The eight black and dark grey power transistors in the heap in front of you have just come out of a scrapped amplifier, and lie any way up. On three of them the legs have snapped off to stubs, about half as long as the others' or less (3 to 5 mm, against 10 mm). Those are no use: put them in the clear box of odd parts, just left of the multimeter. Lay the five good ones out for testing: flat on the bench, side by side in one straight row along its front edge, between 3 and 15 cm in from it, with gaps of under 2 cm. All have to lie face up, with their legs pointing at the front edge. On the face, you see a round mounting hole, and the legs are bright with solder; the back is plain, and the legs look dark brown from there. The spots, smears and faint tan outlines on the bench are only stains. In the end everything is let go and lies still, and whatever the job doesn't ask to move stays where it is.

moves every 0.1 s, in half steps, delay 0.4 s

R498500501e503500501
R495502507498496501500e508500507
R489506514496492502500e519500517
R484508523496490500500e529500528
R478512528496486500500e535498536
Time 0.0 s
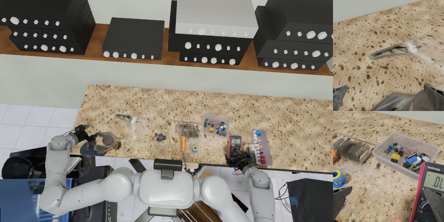C562 R614784333473557578595500533082e608717216 L394787366544560567584499446082e395723256

R471514536493482499500e543498548
R464514541491478500500e548498559
R458514547491476500500e551498569
R454518548490474498500e551494580
R447518552489472496500e550492591
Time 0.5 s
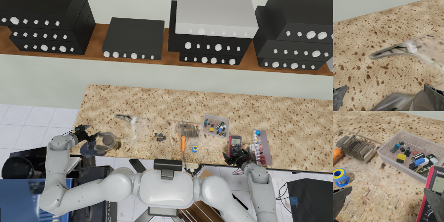C562 R611786337467560573592501540082e614716222 L394787366544560567584499446082e395723256

R442518554486468493500e547490602
R436518555488466493500e540490612
R430516558489466492500e533486620
R426516553486466489500e523482627
R421514553485464487500e513480634
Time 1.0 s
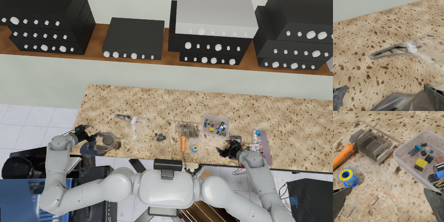C562 R601791348454567558581505558082e626715240 L394787366544560567584499446082e395723256

R415516550487464486500e499480638
R408522544486464485500e485478640
R410510548491462480500e472472640
R405504548492462479500e457470638
R401508539492464479500e443470631
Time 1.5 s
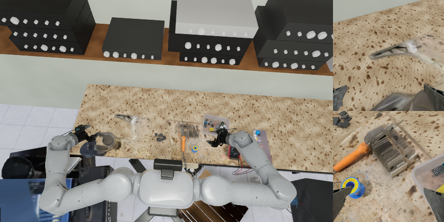C562 R584795361447577535562506578082e632711270 L394787366544560567584499446082e395723256

R399506535493464477500e432470626
R400504528493466477500e420472616
R398504522496466478500e411472605
R400504517498466477500e404472595
R399504511500468476500e396474583
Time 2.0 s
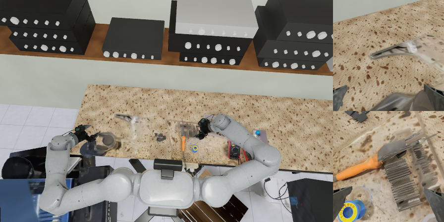C562 R562799371455588512537506593082e623705303 L394787366544560567584499446082e395723256

R401502507500470478500e392476571
R405502501501472479500e393478558
R410502497503474479500e394480546
R413502490503474479500e396484537
R419502488505476482500e402486527
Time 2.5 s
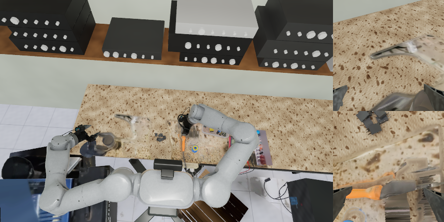C562 R538800376472596499511504599082e601698327 L394787366544560567584499446082e395723256

R428502488504480485500e409488519
R436502486504482485500e417492513
R442502486505484487500e428494508
R451502486504486489500e439494503
R464502489503490492500e452496501
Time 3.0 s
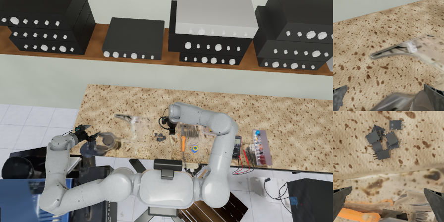C562 R519801375487599497493502600082e578695337 L394787366544560567584499446082e395723256

R474502492504492494500e466496499
R485500496503496496500e479498499
R495498498e491498500
hold
hold
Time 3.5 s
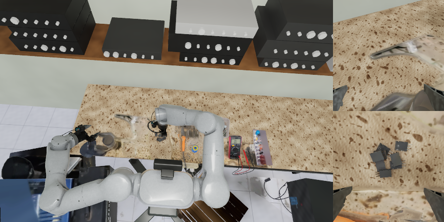C562 R505802371498600500480500598082e561693338 L394787366544560567584499446082e395723256

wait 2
R497502504500498500500e496502500
R489506510504490503500e494506501
R480512518505480506500e492512502
R472518520506470508500e488520503
R465522524509462509500e487526504
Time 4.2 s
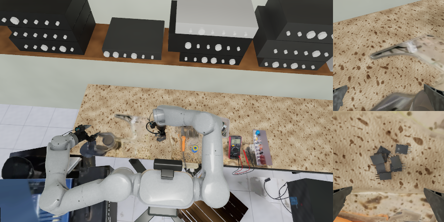C562 R504802371499600500479499598082e559693338 L394787366544560567584499446082e395723256

R459528522509456509500e484530503
R457530516509450509500e480534505
R460532510508444507500e479536503
R466536503506440504500e479538501
R475538499504440498500e476540500
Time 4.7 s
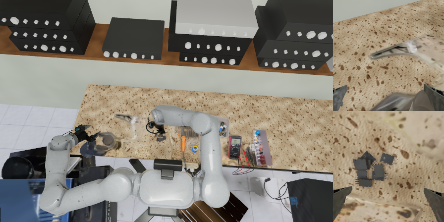C562 R498805377492599507455491589082e557697339 L394787366544560567584499446082e395723256

R482540491502440495500e476540500
R489540487501440493500e477538498
R499540485499442489500e479536497
R509538487498446487500e480534496
R514534487498452487500e483530497
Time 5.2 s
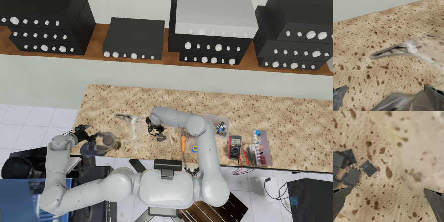C562 R489812380485599507416484552082e552705339 L394787366544560567584499446082e395723256

R518528487498458486500e487526495
R517522490498466486500e487522495
R512518492497476490500e489518496
R506512495500486496500e495510498
R503506496e500504500
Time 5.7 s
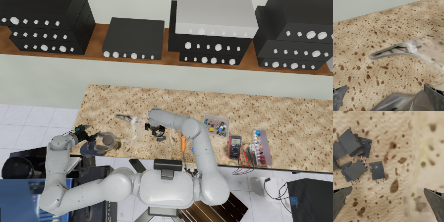C562 R491821378494600501400493505082e547713339 L394787366544560567584499446082e395723256

hold
hold
hold
hold
R500504500499500498487
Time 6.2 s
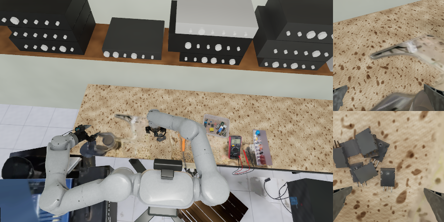C562 R493824377499600500401499489082e545716338 L394787366544560567584499446082e395723256

R500508500499500498487
R499510498498500501479
R499512498498500501485
R500512500500500500478
R499510498500500500485
R499510498500500500479e506518499
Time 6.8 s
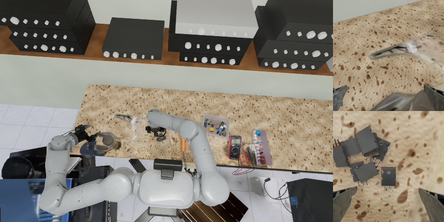C562 R493824377500600500401500490067e545717338 L394787366544560567584499446082e395723256

R500510500500500500486e506520499
R498518496498502501492
R500522500
R498518496
R498510496
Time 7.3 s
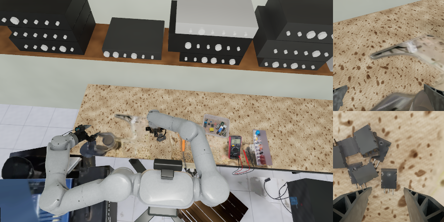C562 R493827377500600500401500490033e545720338 L394787366544560567584499446082e395723256

R499504498500498500486
R499502498500498500486
R499500498500498500492
hold
hold
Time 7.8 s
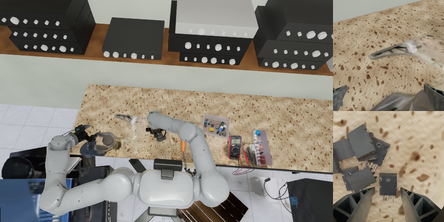C562 R494830377500600500400500490026e544723337 L394787366544560567584499446082e395723256

hold
R499490498498500501507
R499478498
R500470504500490500500
R501468506503478501500e516482506
R501468506503470501500e516482506
R500468504501466502500
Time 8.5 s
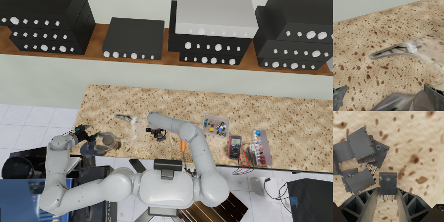C562 R493829376500600499401500489018e545722337 L394787366544560567584499446082e395723256

R501468506500464500500
R503468505500464500500
R503470505503466501500
R503470505502466499500
R501480506502432499500
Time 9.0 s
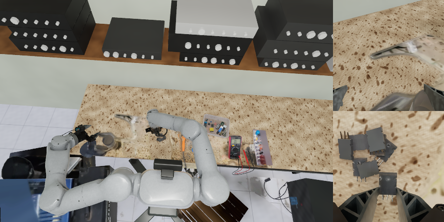C562 R493822376500600499406499465018e547717338 L394787366544560567584499446082e395723256

R498490505501400502500
R501498497498382501500
R506498495499366498500e457444489
R514498493499346494500e445434487
R524494491500332487500e446440484
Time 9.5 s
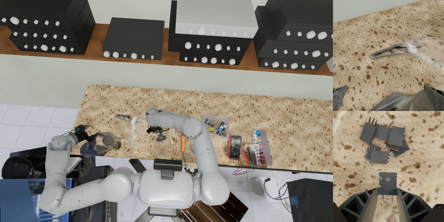C562 R493816377500600501430500429018e548712339 L394787366544560567584499446082e395723256

R534494488500332482500e455454484
R533494491501344484500e467466487
R521494499502366490500
R507496501501386497500
R501498502502440499500
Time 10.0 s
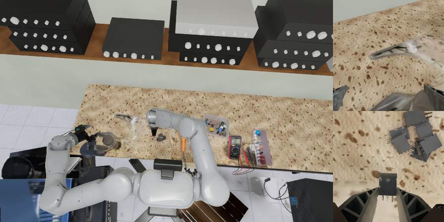C562 R490817377494600501517502402018e543705338 L394787366544560567584499446082e395723256

R499498503502486499500
R499498503
R499496503
R499496503
R496498502
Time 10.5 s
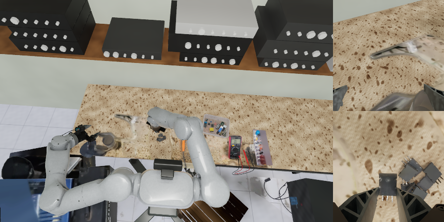C562 R494817376500600500590500456018e537700336 L394787366544560567584499446082e395723256

R498498501
hold
R503504492500498500500e503500501
R509516469498490496500e508498503
R517528439497482495500e513496505
R518534412497474495500e518494505
R517530397496468497500e522492505
R508520392496466502500e525490506
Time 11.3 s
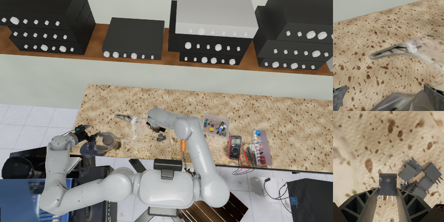C562 R494817376500600500590500457018e537700335 L394787366544560567584499446082e395723256

R500510398497466504500e522492505
R494504414498472505500e517494503
R494500445498484505500e512494501
R499498479499494503500e507496501
hold
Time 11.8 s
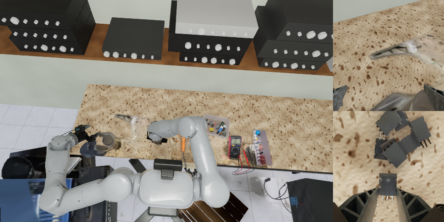C562 R497824353503600501599497485018e542698337 L394787366544560567584499446082e395723256

hold
hold
hold
hold
hold
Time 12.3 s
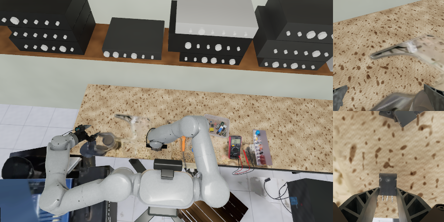C562 R496824343500600500600500496018e544698337 L394787366544560567584499446082e395723256

R500510500
R500518500
R501520497
R501518497
R501520497
R501520497
R500514496
R501508497
R501508497
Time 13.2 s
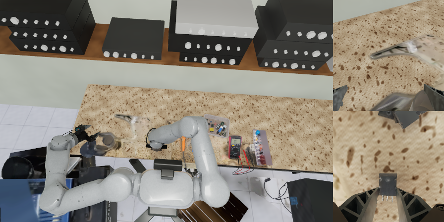C562 R496827344500600500600500495018e543700337 L394787366544560567584499446082e395723256

R499506498500498500514
R499504498500498500510
R501502497500500500505
hold
hold
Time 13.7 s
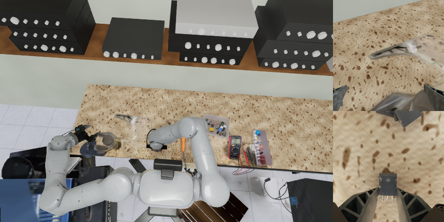C562 R496830343500600500600500495020e543702337 L394787366544560567584499446082e395723256

hold
R501494497
R499484498
R499476503500504500500
R500474504502510499500
R500476504502520499500
R499476503500526500500
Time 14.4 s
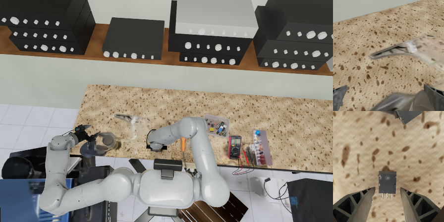C562 R496829343500600500600500496028e543701337 L394787366544560567584499446082e395723256

R501484502500564500500
R501492502501598502500
R500500496499610503500
R500502496498610501500
R497502495496610502500
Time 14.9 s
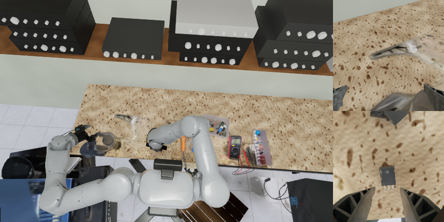C562 R496824343501600501597500475028e546700338 L394787366544560567584499446082e395723256

R497502495497610504500
R500504491497612504500
R501506488495612504500
R505502502499578498500
R511500499498550496500
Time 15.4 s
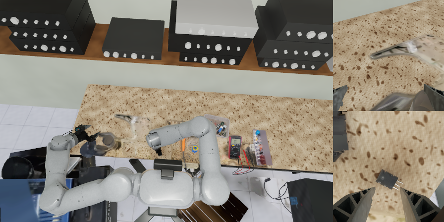C562 R496823344501600502531502405028e557711340 L394787366544560567584499446082e395723256

R508502498498520496500e500498500
Re495490503
hold
hold
hold
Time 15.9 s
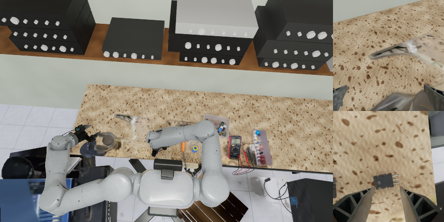C562 R496824343500600500474500404028e564722339 L394787366544560567584499446082e395723256

hold
R499498507500508504500e511498499
R498498523497532517500e532498498
R504498549498558528500e557498495
R521494576499576529500e575498491
R536490589498582528500e577498485
R546490587501574521500e570498484
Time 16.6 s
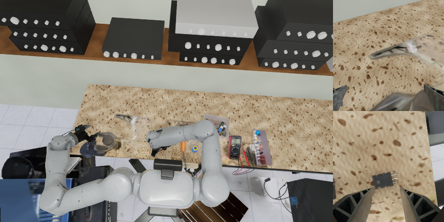C562 R495824344497600499467498405028e565721339 L394787366544560567584499446082e395723256

R543494562502550513500e548498488
R523498525500520504500e522500494
R507500505
hold
hold
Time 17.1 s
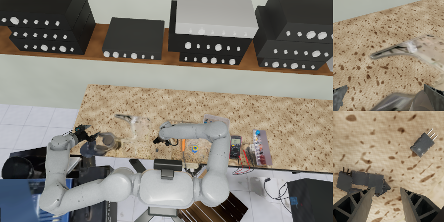C562 R500822362475597508420484442028e580721337 L394787366544560567584499446082e395723256

hold
R500508500
R498516501
R496520500
R495522498
R495522498
R495522498
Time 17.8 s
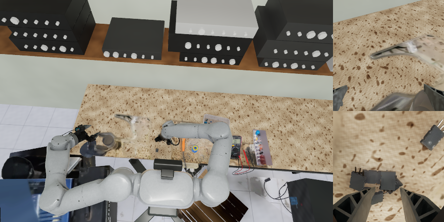C562 R502822364474596509417483447028e582721336 L394787366544560567584499446082e395723256

R495514498
R496508497
R497504499500500500486
R497504499500500500486
R499502498500500500493
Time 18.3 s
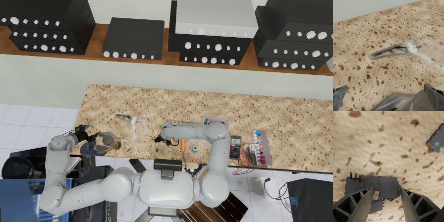C562 R501827364475596509417483447028e580724336 L394787366544560567584499446082e395723256

hold
hold
hold
R501492497
R504482498
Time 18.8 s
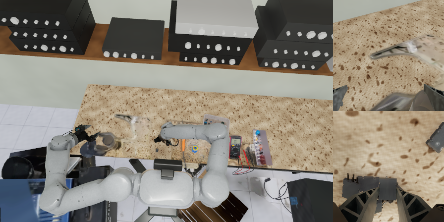C562 R501828365474596509417483447018e580724336 L394787366544560567584499446082e395723256

R504472503502496499500
R503470505504492498500
R500470504504488498500
R500470504506484499500
R498468505506482499500
R502470504505484497500
R503470505505484497500
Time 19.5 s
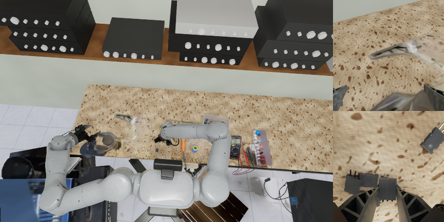C562 R501824363475596509418484445018e581722336 L394787366544560567584499446082e395723256

R502472504506482499500
R501472506506484499500
R502472504504484498500
R502470504504484498500
R503470505505484497500
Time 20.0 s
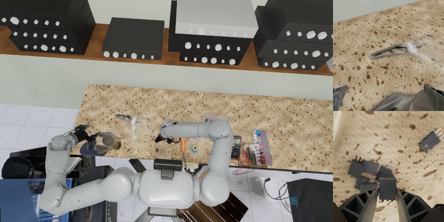C562 R501817363475596509428488431018e582717337 L394787366544560567584499446082e395723256

R501470506506484499500
R500470504506484499500e496460502
R502480504504490498500e494468501
R501488506
R499496503
